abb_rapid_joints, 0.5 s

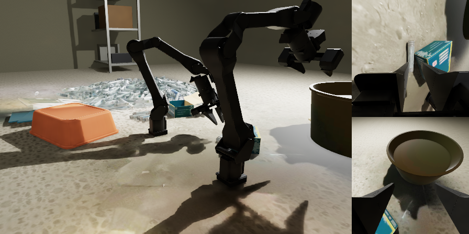R joints 1 70 74 -45 0 0, 351 -222 289, 76 1 -65, 2 -100 0, 86. L joints -30 67 36 -34 14 -60, 197 64 70, 22 -41 -89, 39 -79 47, 27. Camera -483 -732 389, 49 82 -28, 86 -51 0
T_ROB_R: MoveAbsJ [1.0,70.0,74.5,-45.0,0.0,0.3], vmax, fine, tool0;
T_ROB_R: g_MoveTo 86.0;
T_ROB_L: MoveAbsJ [-30.1,67.5,35.7,-34.3,14.5,-59.6], vmax, fine, tool0;
T_ROB_L: g_MoveTo 26.9;

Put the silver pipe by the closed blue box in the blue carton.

T_ROB_L: MoveAbsJ [-32.0,73.9,32.1,-23.8,14.4,-61.6], vmax, fine, tool0;
T_ROB_L: g_MoveTo 28.5;
